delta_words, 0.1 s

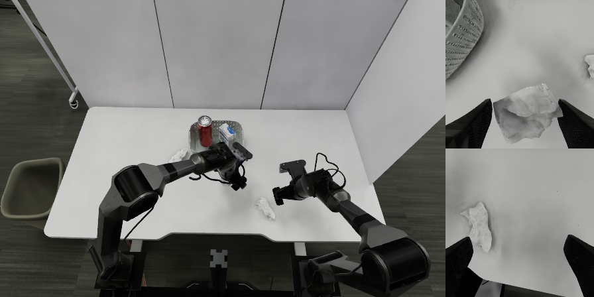R 235 845 372, -6 96 27, 97 -1 26, 99. L 34 859 437, 12 98 18, 70 4 -71, 70. Camera 959, 1 84 55, 100 -1 0

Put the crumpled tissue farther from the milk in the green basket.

R left 23 down 18 near 2 tipnear 6 ccw 6 tipright 2 open 1 L left 13 up 34 away 29 tipaway 5 ccw 7 tipright 2 close 40
